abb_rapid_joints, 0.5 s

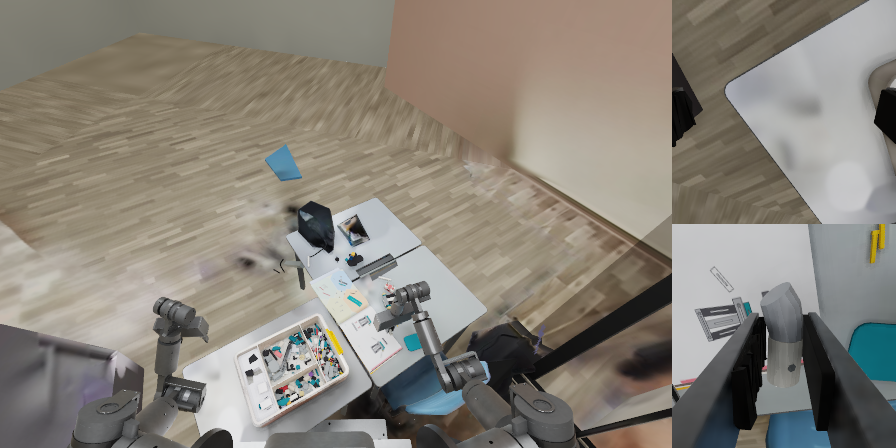R joints 134 -78 -99 -68 9 114 -2, 499 -273 101, -2 1 -100, 35 -94 -2, 18. L joints 55 72 -86 -106 -14 142 -22, 419 539 212, 1 0 -100, 2 -100 0, 96. Camera -51 -19 1431, 66 -1 -75, -1 -100 1
T_ROB_R: MoveAbsJ [133.8,-78.4,-98.7,-68.1,9.1,113.9,-1.6], vmax, fine, tool0;
T_ROB_R: g_MoveTo 17.8;
T_ROB_L: MoveAbsJ [55.3,72.4,-86.5,-106.4,-14.1,141.6,-22.0], vmax, fine, tool0;
T_ROB_L: g_MoveTo 96.0;

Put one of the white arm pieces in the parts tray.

T_ROB_R: MoveAbsJ [140.5,-99.5,-121.1,-56.8,14.4,110.6,-27.1], vmax, fine, tool0;
T_ROB_R: g_MoveTo 12.3;
